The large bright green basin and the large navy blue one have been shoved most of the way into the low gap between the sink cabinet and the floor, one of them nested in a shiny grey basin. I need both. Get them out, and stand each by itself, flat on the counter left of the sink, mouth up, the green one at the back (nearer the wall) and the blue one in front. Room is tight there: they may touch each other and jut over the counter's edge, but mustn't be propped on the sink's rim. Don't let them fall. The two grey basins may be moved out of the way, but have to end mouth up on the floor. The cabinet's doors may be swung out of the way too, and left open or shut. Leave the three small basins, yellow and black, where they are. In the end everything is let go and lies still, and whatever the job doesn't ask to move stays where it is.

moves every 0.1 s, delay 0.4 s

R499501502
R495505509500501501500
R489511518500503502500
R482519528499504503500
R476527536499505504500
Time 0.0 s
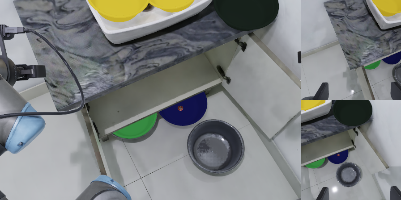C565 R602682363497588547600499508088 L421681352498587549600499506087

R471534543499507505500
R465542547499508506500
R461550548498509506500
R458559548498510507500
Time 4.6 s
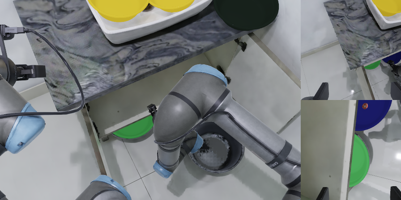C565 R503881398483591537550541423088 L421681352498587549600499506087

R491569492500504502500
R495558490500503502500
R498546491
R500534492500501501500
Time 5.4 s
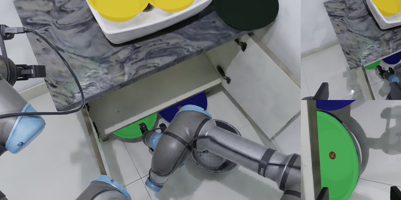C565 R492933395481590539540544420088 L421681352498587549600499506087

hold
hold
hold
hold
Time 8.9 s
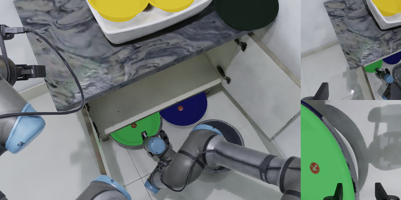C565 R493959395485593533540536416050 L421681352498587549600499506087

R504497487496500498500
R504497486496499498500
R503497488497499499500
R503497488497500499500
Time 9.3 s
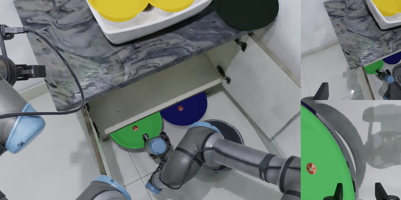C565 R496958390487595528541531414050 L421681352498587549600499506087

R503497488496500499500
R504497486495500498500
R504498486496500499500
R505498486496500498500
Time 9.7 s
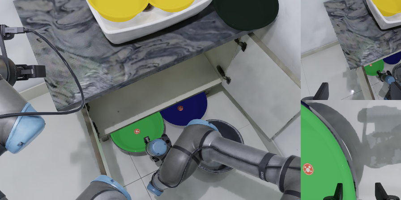C565 R498958385489597524542526413050 L421681352498587549600499506087

R504497486496500499500
R504497486496500498500
R503497488496500499500
R503497488496500499500
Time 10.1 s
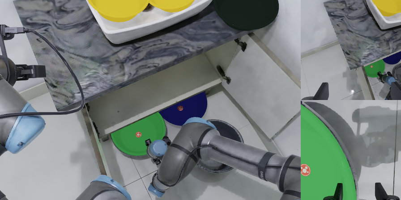C565 R501958379491598519542520412050 L421681352498587549600499506087

R504497487496500499500
R505498486496500498500
R504498486496500498500
R504498486496500498500
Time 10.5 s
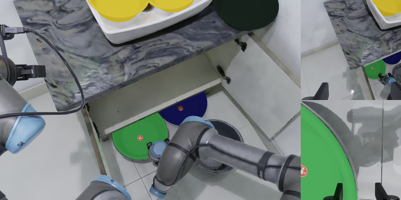C565 R503957374494599513543514411050 L421681352498587549600499506087

R504497486496500499500
R505497486496500499500
R504497488496500499500
R503498488496500498500
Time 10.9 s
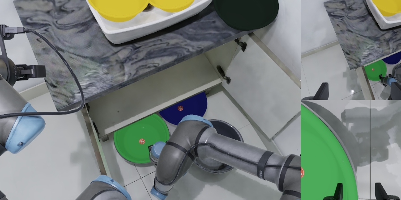C565 R506957368497600508543509410050 L421681352498587549600499506087

R503498487496500498500
R504498486496500498500
R505497486496500499500
R504497486496500499500
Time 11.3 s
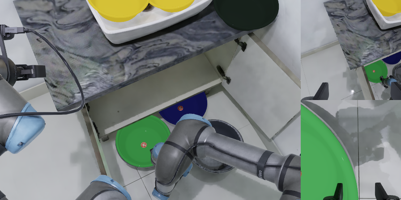C565 R508957364499600504543504410050 L421681352498587549600499506087

R504497485495500499500
R504497486495500498500
R504498488496500498500
R504498488497500499500
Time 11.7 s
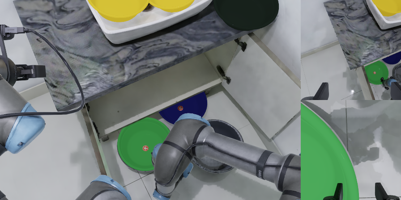C565 R511956358501600498543498410050 L421681352498587549600499506087

R503498487497500499500
R504497487496500499500
R503497489496500498500
R503498490496500499500
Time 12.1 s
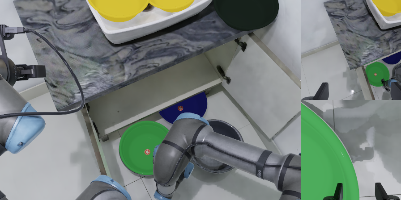C565 R513956353504600493543492410050 L421681352498587549600499506087

R502498490497500499500
R502498491
R502498492498500499500
R501498494
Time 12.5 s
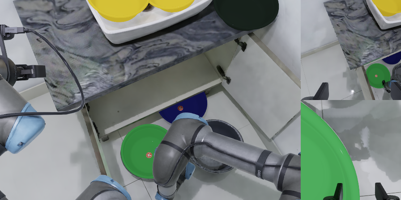C565 R515956349506599489543487410050 L421681352498587549600499506087

R500498494497500499500
R499500498
R497502502
R496503505
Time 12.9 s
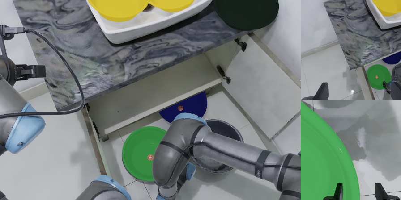C565 R517955345507599486543484411050 L421681352498587549600499506087

R499504503
R499504503
R499503503
R499503502
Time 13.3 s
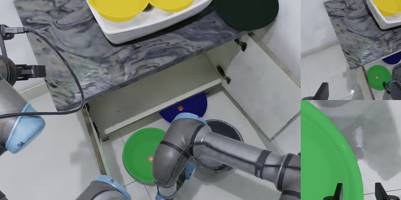C565 R517956345508598484542482411050 L421681352498587549600499506087

R499503502
R499503502
R500502502
R500502501
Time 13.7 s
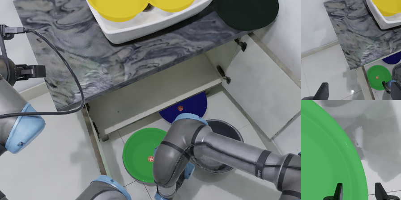C565 R516957346508598484542482411050 L421681352498587549600499506087

R500503502
R499503502
R499503502
R499502502
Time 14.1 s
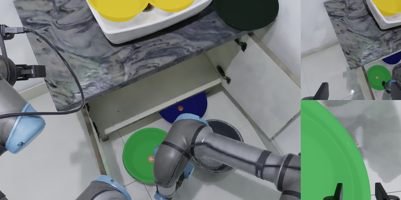C565 R516958346508598484542482411050 L421681352498587549600499506087

R500502502
R500502502
R500502501
R499502501500500500460
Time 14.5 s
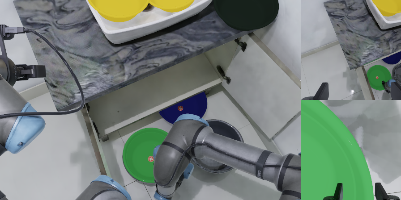C565 R516959347508598484542482411050 L421681352498587549600499506087

R500501501500500500460
R500501501500500500460
R500500500500500500465
R500500500500500500465
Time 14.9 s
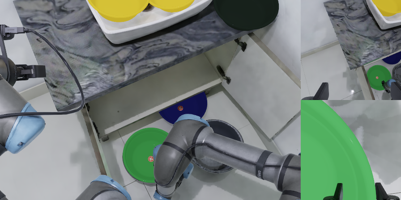C565 R516959347508598484542482411049 L421681352498587549600499506087

R501500500500500500465
hold
hold
hold
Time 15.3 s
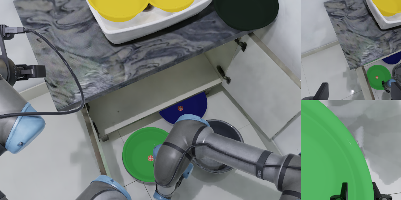C565 R515959347508598484542482411036 L421681352498587549600499506087

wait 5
R500492500497500499490
R500484500495499498490
R499475500492499497490
R496471502493499497490
R496468503498500499490
R496467503504500502490
R497467503511500506468
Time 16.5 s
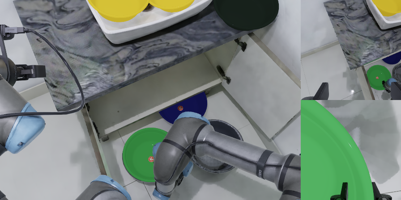C565 R517955347511597479543477413034 L421681352498587549600499506087

R496466503515500507471
R497464503518500508474
R496463502518500508477
R497463501518500509481
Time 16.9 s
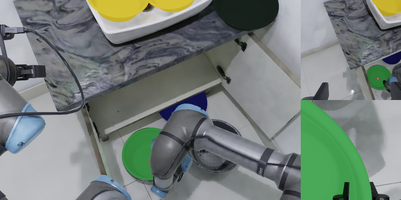C565 R516945347510597479543477413028 L421681352498587549600499506087

R497463501518500509483
R497469502515500507484
R497475501512500505484
R496487501506500503490
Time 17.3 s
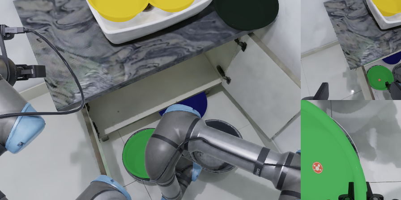C565 R516933348500600500544500410017 L421681352498587549600499506087

R497493501503500502490
R498499501
R498499501
hold
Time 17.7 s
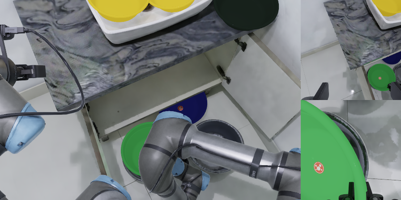C565 R516923348492598518543519412017 L421681352498587549600499506087

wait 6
R503487501501498501490
R507474501503496502490
R513459501504493503490
R515454501505492504490
R518447502505491504490
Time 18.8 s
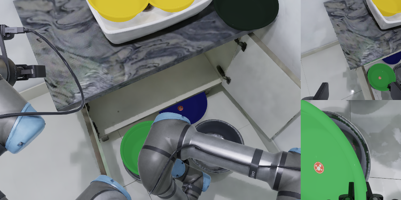C565 R516922348491598519543521412017 L421681352498587549600499506087

R519444503505490504490
R521442505504490503490
R523441506503489502490
R525441507502490501490
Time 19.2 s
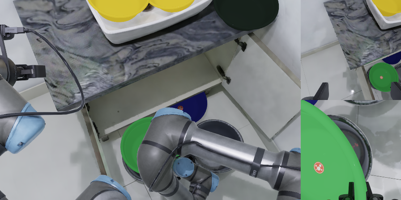C565 R520908349485596523549527417017 L421681352498587549600499506087

R526440508501489501490
R527440508500489501490
R527440509500489500490
R524439507500490500490
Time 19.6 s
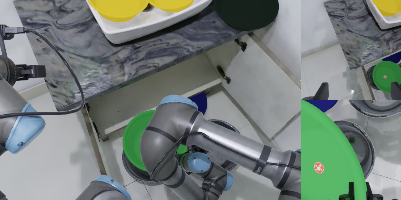C565 R529884351478594525560533427017 L421681352498587549600499506087

R521440506500490500490
R513439502499490500490
R507438500500490500490
R497436495500491500490
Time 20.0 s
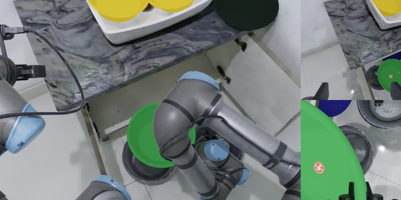C565 R538865354475594522568534435017 L421681352498587549600499506087

R492436493500491500490
R486436490500491500490
R485436490500491500490
R485436489500491500490
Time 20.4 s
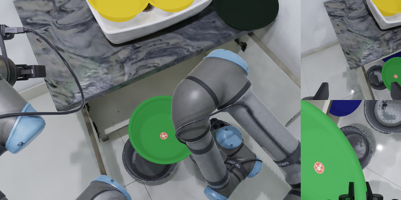C565 R542843355472594519576534444017 L421681352498587549600499506087

R485435490500492500490
R485436490500492500490
R485436491500492500490
R484436493499493500490
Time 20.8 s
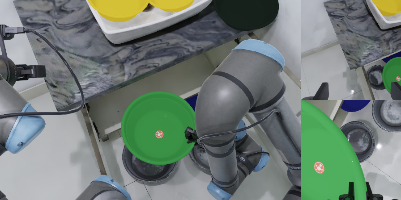C565 R538819352471594516581533453016 L421681352498587549600499506087

R483435494500494501490
R482435496500496501490
R483435497500497501490
R481437501
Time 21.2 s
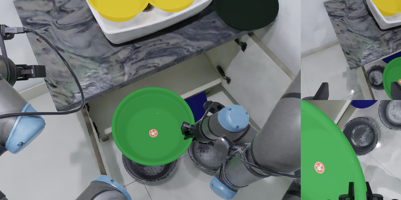C565 R532796348469594513586533461016 L421681352498587549600499506087

R479438503500499500490
R474443508
R471445512
R465451518
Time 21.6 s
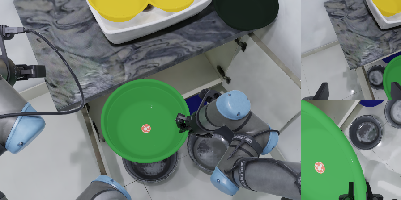C565 R526773347468594511588534465016 L421681352498587549600499506087

R461454522500501500490
R458458526500502500490
R457459527500503500490
R457460527
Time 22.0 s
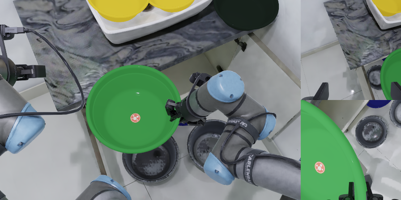C565 R517752350468594511588534466016 L421681352498587549600499506087

R457460527499503500490
R462465524
R467469521
R476479515500501499490
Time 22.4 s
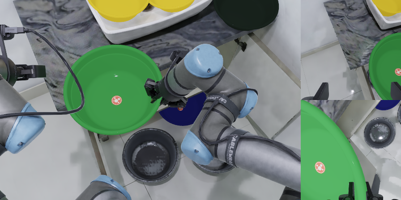C565 R501736359468594512587534464016 L421681352498587549600499506087

R481484512
R491493505
R496497502
hold
